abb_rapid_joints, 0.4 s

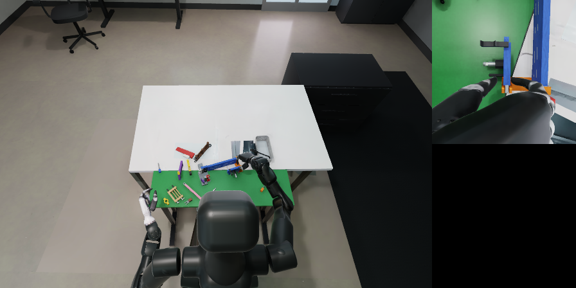R joints -50 -24 23 9 -43 14 61, 524 -133 89, -9 31 -95, 96 28 0, 20, tips 2 92 166, 2 133 184, -10 96 122, -27 101 119, -48 106 117. L joints 13 30 -2 -19 -10 -11 36, 360 341 168, 82 -53 21, 42 82 40, 15, tips -4 106 162, -3 143 171, 7 110 114, 24 113 115, 42 111 114. Camera -88 40 1249, 56 -3 -83, -4 -100 1
T_ROB_R: MoveAbsJ [-49.5,-24.1,23.2,9.2,-43.3,13.9,61.2], vmax, fine, tool0;
T_ROB_R: g_MoveTo 20.0;
T_ROB_R: Set_thumb [2.4,92.3,166.0];
T_ROB_R: Set_index [1.6,132.7,184.5];
T_ROB_R: Set_middle [-10.4,95.9,121.6];
T_ROB_R: Set_ring [-27.3,101.2,119.3];
T_ROB_R: Set_little [-47.8,105.9,117.5];
T_ROB_L: MoveAbsJ [12.6,29.6,-2.1,-19.2,-10.0,-11.3,35.9], vmax, fine, tool0;
T_ROB_L: g_MoveTo 15.1;
T_ROB_L: Set_thumb [-4.3,105.7,162.5];
T_ROB_L: Set_index [-2.9,142.8,170.6];
T_ROB_L: Set_middle [6.6,109.7,114.2];
T_ROB_L: Set_ring [24.3,112.5,115.4];
T_ROB_L: Set_little [42.3,110.6,113.6];

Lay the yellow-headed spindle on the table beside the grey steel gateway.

T_ROB_R: MoveAbsJ [-50.2,-21.9,23.4,4.1,-35.4,9.7,65.9], vmax, fine, tool0;
T_ROB_R: g_MoveTo 19.6;
T_ROB_R: Set_thumb [2.5,92.7,165.8];
T_ROB_R: Set_index [1.6,132.1,184.3];
T_ROB_L: g_MoveTo 20.0;
T_ROB_L: Set_thumb [-4.3,105.9,162.4];
T_ROB_L: Set_index [-2.9,142.7,170.6];
